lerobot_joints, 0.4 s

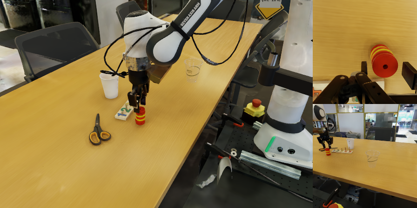R joints 0 7 24 -133 -6 141 17, 479 203 76, 1 0 -100, -17 99 -1, 55. Camera 29 830 587, 43 -72 -54, -86 -52 0
{"j1.pos": -0.5, "j2.pos": 7.5, "j3.pos": 23.5, "j4.pos": -133.3, "j5.pos": -6.0, "j6.pos": 140.8, "j7.pos": 17.2, "grip.pos": 62}

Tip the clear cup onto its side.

{"j1.pos": -5.3, "j2.pos": 5.8, "j3.pos": 19.6, "j4.pos": -128.4, "j5.pos": -3.8, "j6.pos": 125.4, "j7.pos": -1.9, "grip.pos": 66}
